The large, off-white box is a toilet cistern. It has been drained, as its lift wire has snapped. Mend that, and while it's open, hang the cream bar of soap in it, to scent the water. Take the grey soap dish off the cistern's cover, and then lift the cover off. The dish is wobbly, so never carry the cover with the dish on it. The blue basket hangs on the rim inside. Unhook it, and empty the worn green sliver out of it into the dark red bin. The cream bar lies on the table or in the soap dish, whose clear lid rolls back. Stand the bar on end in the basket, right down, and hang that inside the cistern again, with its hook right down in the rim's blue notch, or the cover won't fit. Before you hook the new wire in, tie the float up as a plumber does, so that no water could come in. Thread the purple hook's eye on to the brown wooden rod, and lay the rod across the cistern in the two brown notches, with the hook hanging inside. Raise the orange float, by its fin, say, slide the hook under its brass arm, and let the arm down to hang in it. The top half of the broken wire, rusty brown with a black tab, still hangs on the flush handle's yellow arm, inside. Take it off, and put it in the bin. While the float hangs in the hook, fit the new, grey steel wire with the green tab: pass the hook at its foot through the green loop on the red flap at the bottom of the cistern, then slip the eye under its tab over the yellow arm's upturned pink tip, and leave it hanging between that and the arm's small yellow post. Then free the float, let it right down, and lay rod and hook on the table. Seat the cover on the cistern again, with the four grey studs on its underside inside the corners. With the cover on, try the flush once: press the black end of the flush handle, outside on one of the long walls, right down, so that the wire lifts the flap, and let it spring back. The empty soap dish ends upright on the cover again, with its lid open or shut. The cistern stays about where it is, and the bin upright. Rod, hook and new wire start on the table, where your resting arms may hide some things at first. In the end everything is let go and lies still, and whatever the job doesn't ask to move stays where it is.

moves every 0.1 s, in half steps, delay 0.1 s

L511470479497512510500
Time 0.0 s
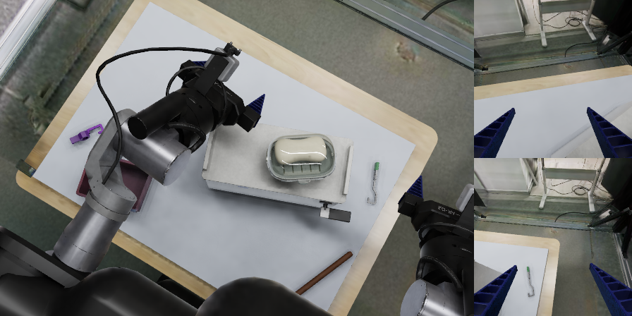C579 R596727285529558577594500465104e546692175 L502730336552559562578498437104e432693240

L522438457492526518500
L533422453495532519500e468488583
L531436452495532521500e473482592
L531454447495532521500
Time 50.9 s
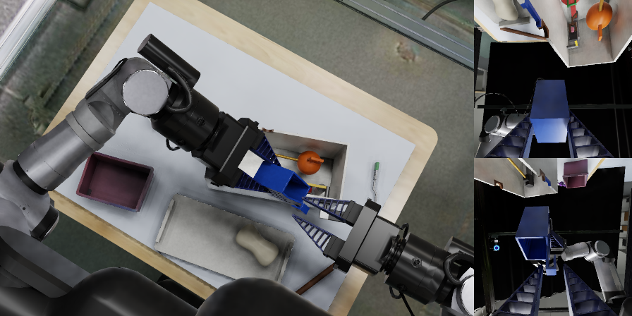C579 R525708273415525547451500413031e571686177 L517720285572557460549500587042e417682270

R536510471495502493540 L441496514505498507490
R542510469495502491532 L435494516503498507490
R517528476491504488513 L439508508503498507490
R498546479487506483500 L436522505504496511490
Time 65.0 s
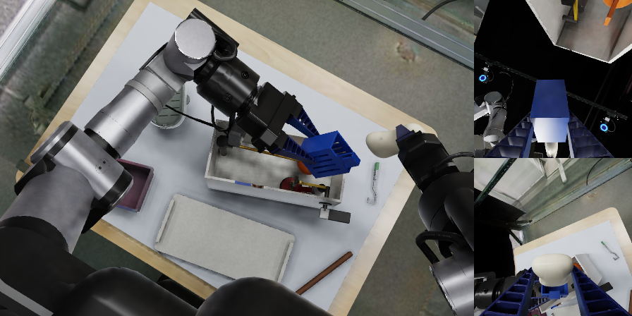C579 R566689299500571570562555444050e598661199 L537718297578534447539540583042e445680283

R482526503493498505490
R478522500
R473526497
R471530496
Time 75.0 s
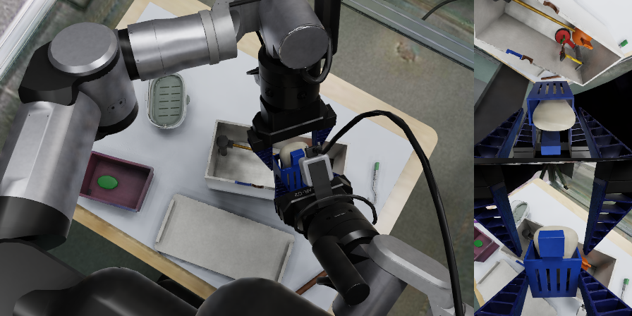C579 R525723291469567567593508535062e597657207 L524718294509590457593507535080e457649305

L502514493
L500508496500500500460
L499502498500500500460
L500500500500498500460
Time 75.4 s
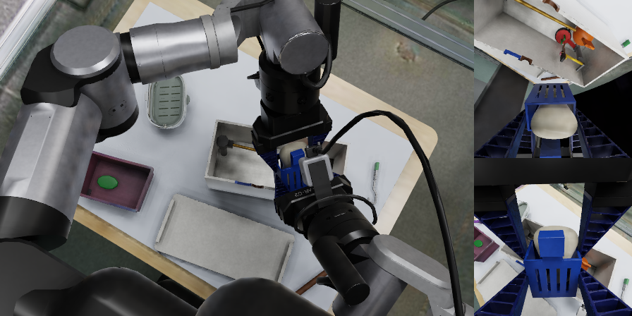C579 R525723291469567567593508535062e597657207 L525720293509590457593507535062e457649304

L500500500500498500460
L500500500500500500460
L500500500500500500460
hold
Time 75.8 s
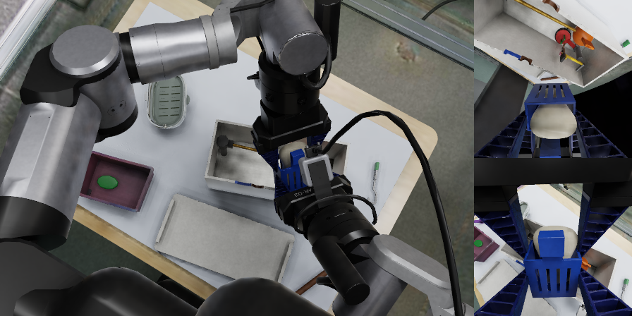C579 R525723291469567567593508535062e597657207 L525720293510590457593507535062e457649304

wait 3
R500500500500500500518
R500500500500500500518
R500500500500500500515
hold
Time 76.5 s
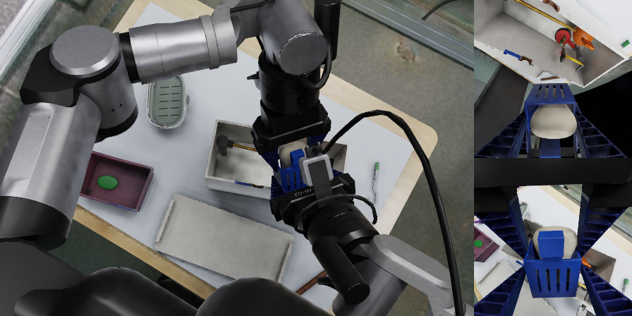C579 R525723291469567567593508535077e597657207 L525720293510590457593507535062e457649304

hold
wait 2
R510482477498502501500
R521464455 L500498500
R523458448498502501500
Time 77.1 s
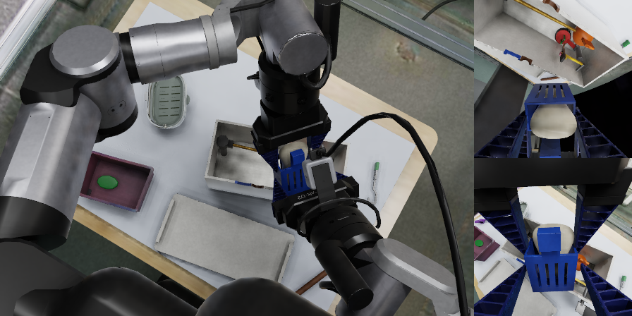C579 R527720289470568567594508534078e599656205 L525720293510590457593507535062e457649304

R529486448490516502460 L488500502511508500490
R538514447484528504460 L476506505520518501490
R538528449484530502469 L474508504523522500490
R538532453482530503488 L474508504523522500490
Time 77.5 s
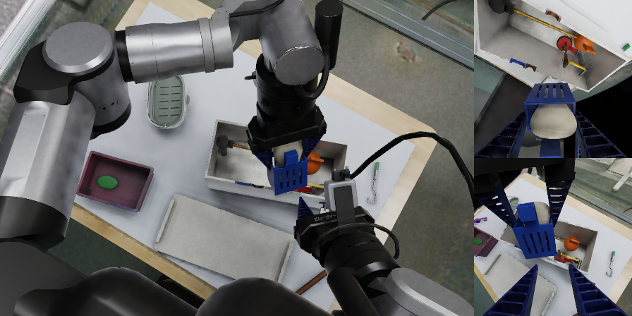C579 R536720277480574565598512516037e602654197 L521721294505594467596504527062e454648305

R535532457482530505500 L474506504523522500490
R537532456482532503500e491524471 L474508504523522500490
R534534455484532502500e489528472 L474506504523524498490
R526534456482530505500 L473508502523524500490
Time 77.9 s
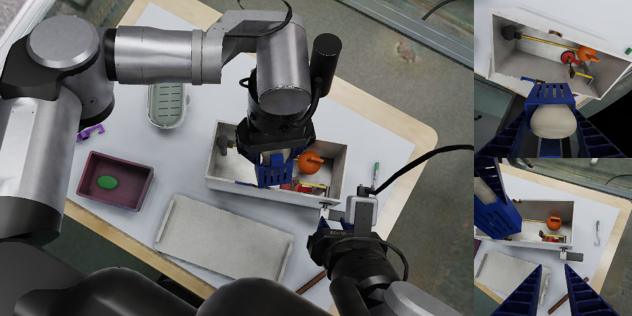C579 R543726269492580559599514494034e601657193 L516723296502598481599501514062e450646306

R523538455482530503500 L473508502523522500490
R520542456484532502500 L473508502523522500490
R511548455482530505500 L471510503523522500490
R504552454482530505500 L470512501523522500490
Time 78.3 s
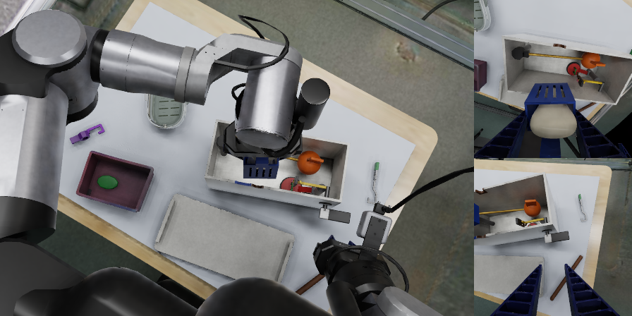C579 R548734260503587549594514469034e598662190 L510724297501600499600499498062e446645307

R496556455482532503500e464550490 L474530499519520499490
R487558454482530503500 L478548498517518500490
R489536472488518502500 L484534498509510501490
R487536473490516502500 L495538491
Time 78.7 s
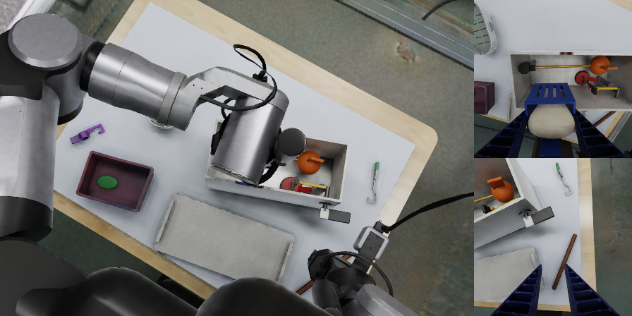C579 R547745251511592537584511448034e591671189 L505732297502599513599500485062e443647306

R478550465488524502500 L501556497
R479546467488518502500 L495552498
R480544469488518502500 L496548500e501536485
R480546469487522501500 L500552500e502538482
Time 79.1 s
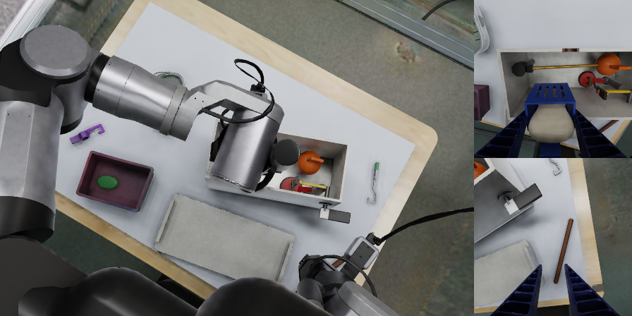C579 R544753247514595529576508436034e586676188 L505740297502599513599500484062e443652305

R477544468488518502500 L498550494
R488524481492510501500 L498528501
R492520484494508500500 L498510501
R488522485494510502500
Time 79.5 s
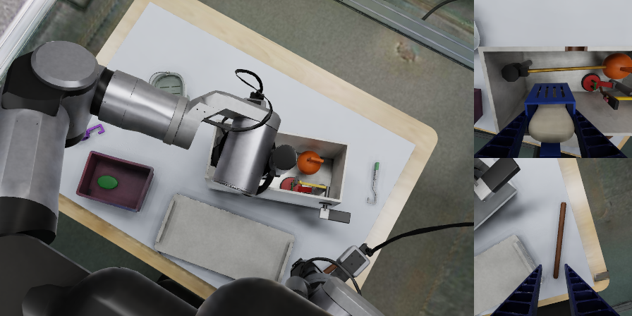C579 R541760242516597521569504427034e580681188 L505748297502599513599500484062e443657302

R487524483494508502500
R489518487496506501500
R491514488496506501500
R492512490496506501500
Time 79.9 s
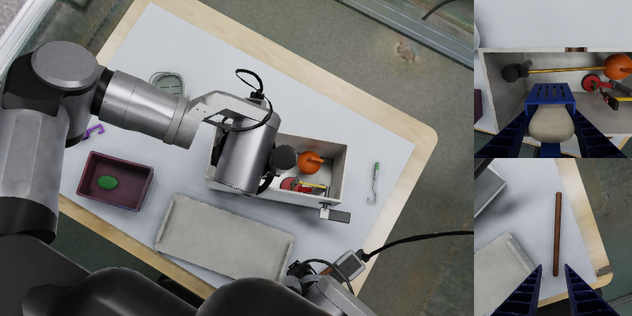C579 R539763239516597517564502423034e577682188 L505748297502599513599500484062e444657302

R492512490496506501500
R492512490
R495512491496504500500
R495508493
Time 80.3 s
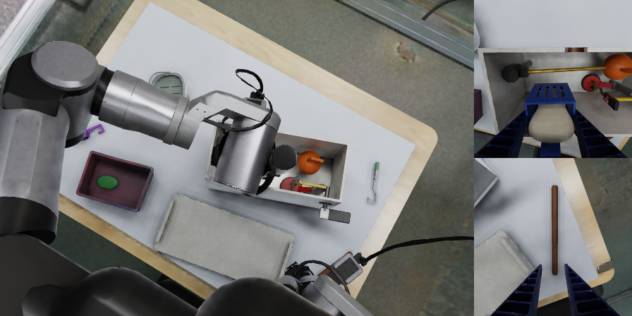C579 R538766238517598514561501421034e576683188 L505748297502599513599500484062e444657302

R496504495
R499502496
hold
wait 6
R503522501 L499508492
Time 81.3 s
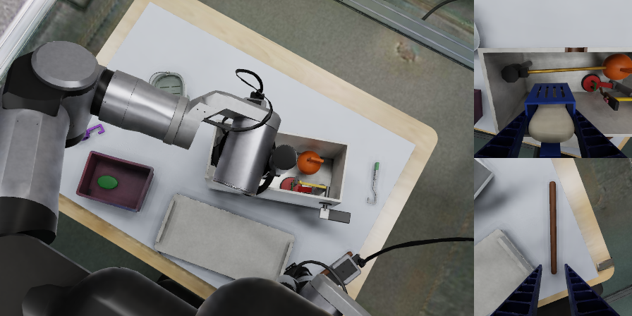C579 R538767237517598513561500420034e575684188 L505748297502599513599500484062e444657302

R505542502500502500500 L497516486
R504532500 L497512486
R504526500 L498512490502502499490
R503528503 L499514492
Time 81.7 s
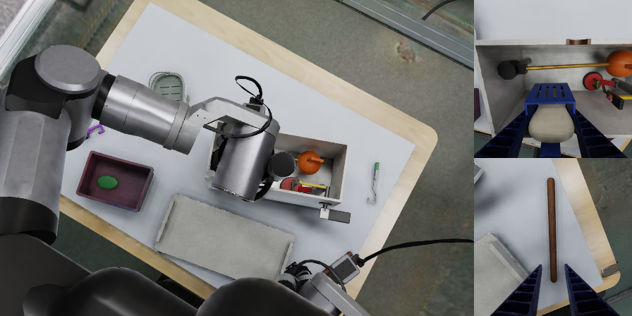C579 R538773238517598512560500420034e574685188 L504750295502599514599500484062e444658301

R504524500 L497514486
R503518501 L500512494
R503516501 L499512496
R502516499 L499512496
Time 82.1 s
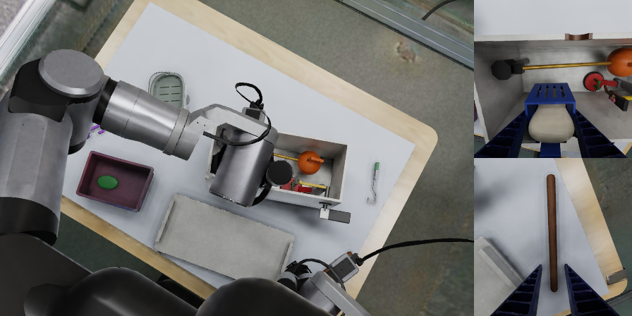C579 R539778238517598512559500420034e573685188 L504753294503599515599500483062e444660301

R500512500 L499510496
R501512502 L499510496
R501512504 L499514496
R503512501 L499514496
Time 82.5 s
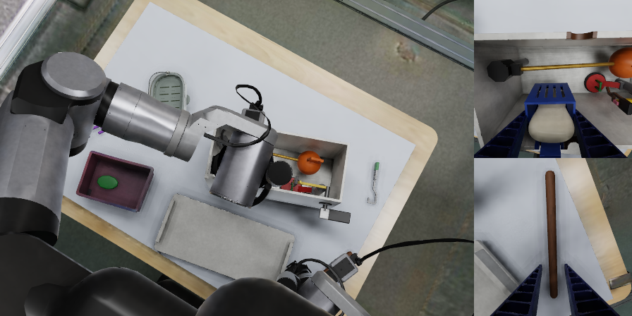C579 R540780238517598512559500420034e572686188 L505755294503599514599500483062e444661300

R501506502 L499510496
L499504496
hold
hold
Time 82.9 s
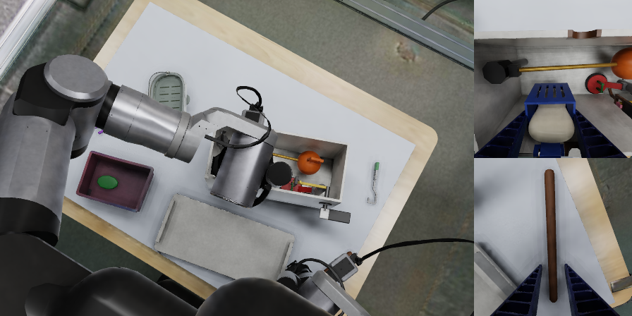C579 R540781238517598512560500420034e572686189 L504756294503599514599500483062e444661300

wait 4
R501500502501500502491 L497502499
R500500500501500502491 L497502499
R504500499500502500482 L497508499
R502500499500502500483 L497512499
R502500499500502500486 L497512499
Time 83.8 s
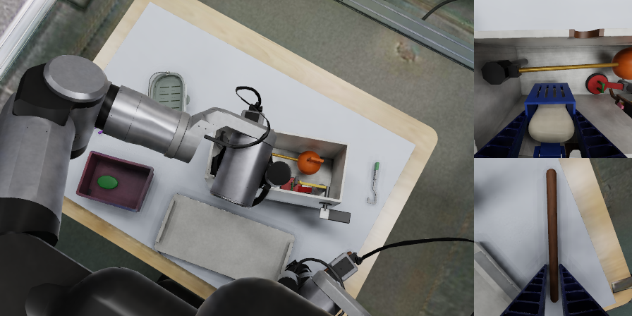C579 R540781238516598513560500420016e572686188 L504757294503599514599500483062e444662300

R502500499500500500490 L500512500
R501500497500500500491 L500508500
R501500497500500500495 L500506500
R501500497500500500495 L500506500
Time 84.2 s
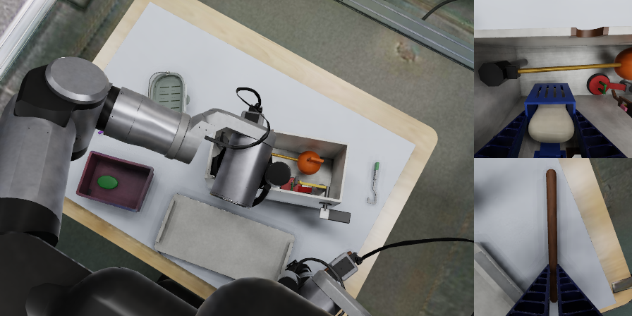C579 R540781238516598513560501420011e572686188 L504758294503599514599500483062e444662299

R501500497500500500495 L500506500
L500506500
L499506498
L499506498
L500506500
L500506500
L500506500
L499506498
L499506498
L500506500
L500504500500500500516
L500502500500500500516
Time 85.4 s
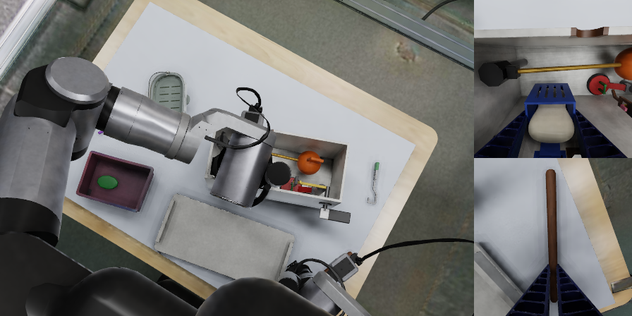C579 R540781238516598513560501420011e573685188 L504758294503599514599500483063e444661300

R498468501 L497454493500500500513
R498436501 L498404490
R493422509503498503490 L484398504502500495482
R490424512505494502490 L458416518502502493491
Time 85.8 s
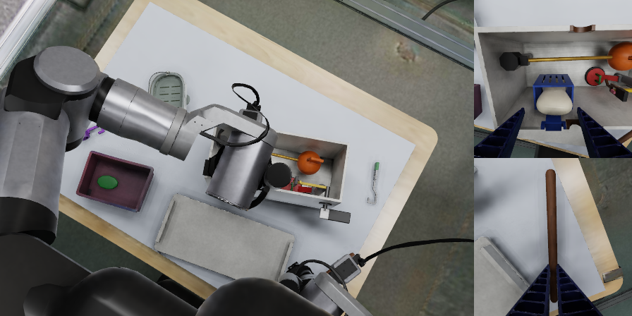C579 R539771238516598513560501420011e575684188 L502745292503599514599499483068e439656302

R488436513506492504490 L441454531502502493482e413464503
R485448512507492506490 L442482533501502491482e413476490
R487454511506492504490e505496496 L436496533502500493482
R490470508503494503490e499500498 L461496526502500495490
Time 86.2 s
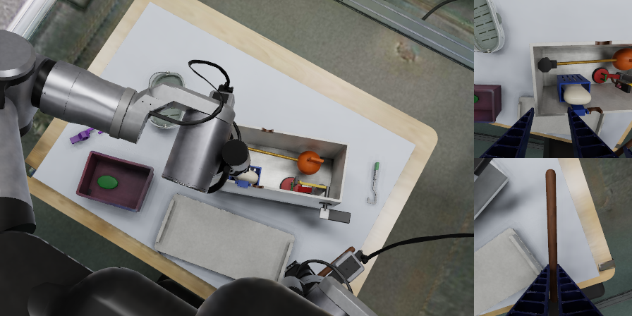C579 R537761240513598517564505423011e578682187 L490739298508599514598495482047e425649302

R487472511504494505490 L460496524502500495495
R482466515505490507490 L450494532502500493500
R481460522507488506490 L434496540502500495500
R489472517505492502490 L458496525
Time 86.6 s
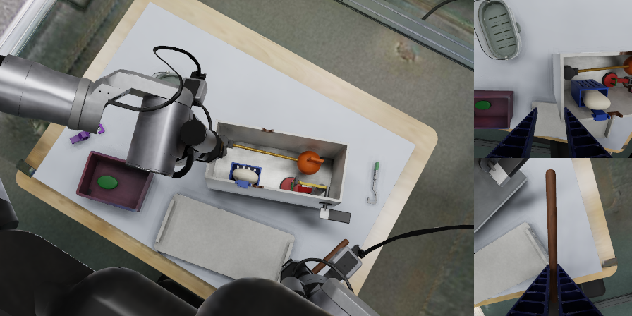C579 R534754242508597521568510428011e579681188 L480739304512598515598491482040e413643300

R490474519506490504490 L457498523503500497500
R485470523507488506490 L449496530502502493500
R483464528507488508490 L433498538502502495500
R487476518504492505490 L455498528
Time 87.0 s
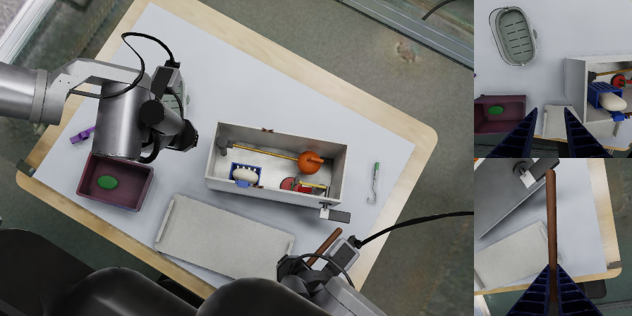C579 R530748246502597525573516434011e581680190 L470738308516598515597487480040e404635296

R489478521506492504490 L453504522502504499500
R484472525507488506490e514488525 L444506526503508497500
R482468532507486508490e515484528 L425510533504506499500e466468472
R490480523504490505490 L450506521
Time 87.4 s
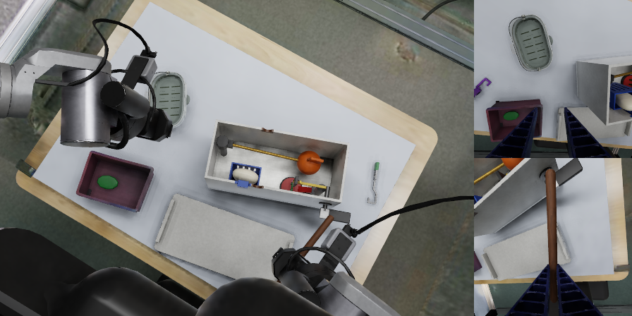C579 R527743250496596529577522440011e583678193 L459739313519597515596485475040e398628292

R491482527504492505490 L451510519504508500500
R487480533505488507490 L443514520504516499500
R485480540507488506490 L422520521503514503500
R491488527506492504490 L450512519505508502500
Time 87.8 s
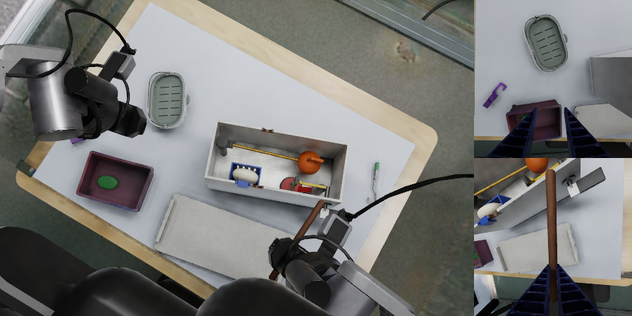C579 R524739255489594531580527447011e584677197 L448742316522596515593484466040e394624289

R488486530504490505490 L451516512503514503500
R486484537505488507490 L442524509505524502500
R486480546507488508490 L428528513507520506500
R484482547505484509490 L433532504505524509500
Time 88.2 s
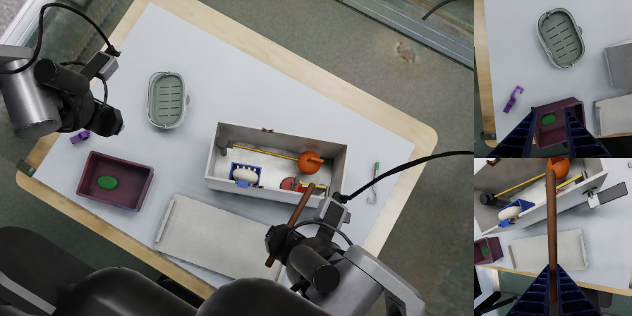C579 R521736262482593533583533455011e585675200 L437746318522596515587487453040e393623287

R480482555506482510490 L437536503507530508500
R487486544505490509490 L453528501504520505500
R489488545504490509490 L451528500505520507500
R482486554504482511490 L446534499507530508500
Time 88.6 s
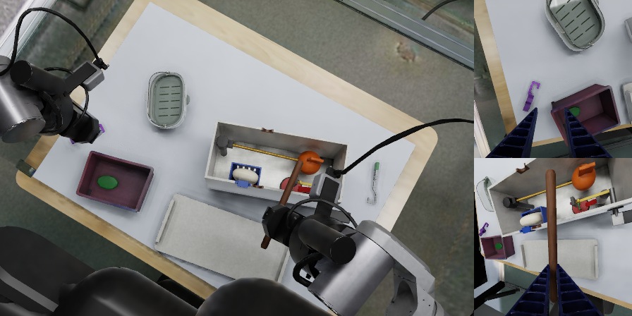C579 R518733271472590534585540465011e585673206 L426752318521597514577493437040e392625286

R490488547505488507490 L455528496505520507500
R490492540503490507490 L459524499504518505500
R485490540502488510490e489500521 L460528500507524506500
R490488542504490509490e487500522 L454528498505518507500
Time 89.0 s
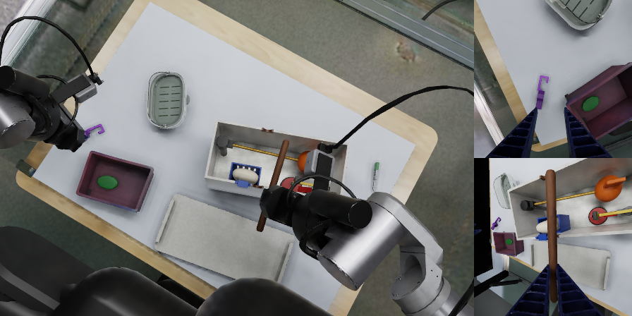C579 R515731279462587532585546475011e585671211 L418758316520597514565498424040e392628286

R495494526502494506490 L475514501503512503500
R495496521501496504490 L478510504503508503500
R491494521502494506490 L479512502503512503500
R493492522502494506490 L477514500501510504500
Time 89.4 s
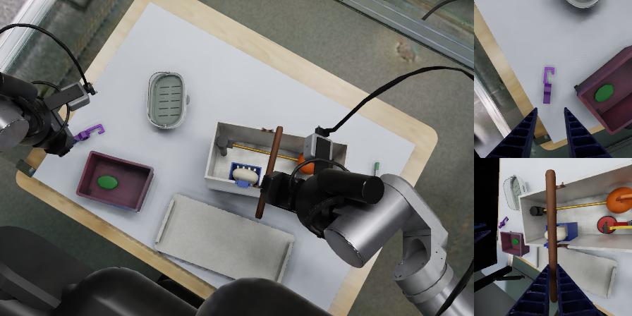C579 R513730285456584531584551481011e583671214 L412763315519597514555502417040e392631286

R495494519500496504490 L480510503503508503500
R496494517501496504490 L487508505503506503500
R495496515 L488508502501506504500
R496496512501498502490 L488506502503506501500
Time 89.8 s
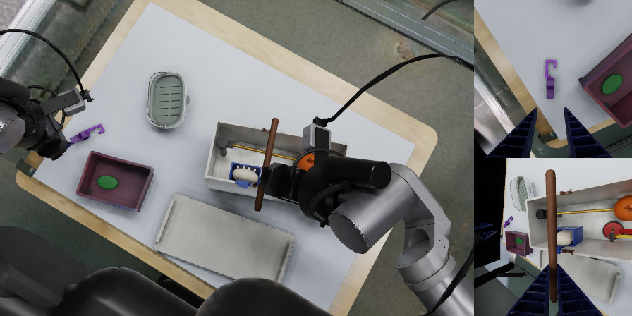C579 R512729287453583531583553484011e582670216 L409765315517597515552504414040e391633285

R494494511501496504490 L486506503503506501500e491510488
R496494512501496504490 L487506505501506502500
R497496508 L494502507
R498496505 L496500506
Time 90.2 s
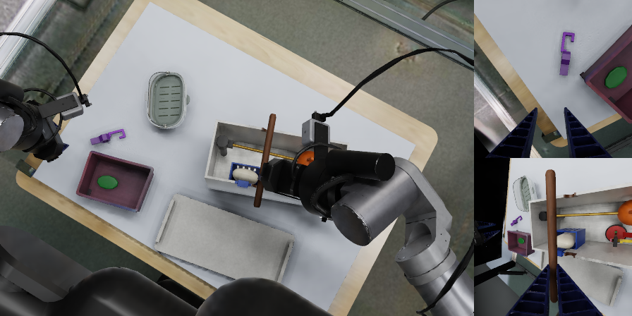C579 R512729289451582530583554486011e582670217 L407766315517597514547504412040e390634283

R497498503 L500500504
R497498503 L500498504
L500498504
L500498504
